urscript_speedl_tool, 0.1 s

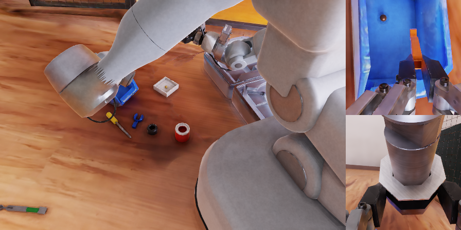R -27 558 948, -89 -22 39, 43 -15 89, 52. L -219 780 858, -15 76 63, 51 -49 71, 9. Camera 867, 0 75 66, 100 0 0

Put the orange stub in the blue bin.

speedl(in_tool([0.000, -0.005, 0.001, 0.06, 0.04, 0.11]), a=5) # right
rq_move(228) # right
speedl(in_tool([0.003, -0.008, 0.029, 0.02, 0.01, 0.03]), a=5) # left
rq_move(255) # left
